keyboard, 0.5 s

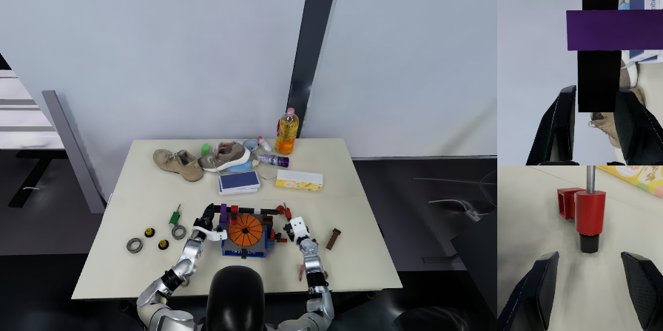R 212 947 508, -23 45 87, 92 -20 34, 47. L -107 827 501, 30 1 95, -1 100 0, 26. Camera 987, 2 75 66, 100 -3 0

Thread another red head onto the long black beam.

L> x26
